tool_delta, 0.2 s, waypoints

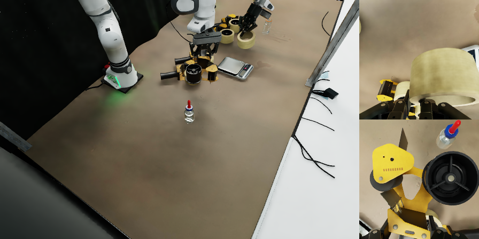R 80 637 855, -1 100 -7, -99 -2 -11, 59. L 336 701 1182, -48 82 -31, 54 0 -84, 18. Camera 867, -5 80 60, 100 6 0

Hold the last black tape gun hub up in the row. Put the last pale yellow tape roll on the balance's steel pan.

R407511515504501454460 L441520575496481495482
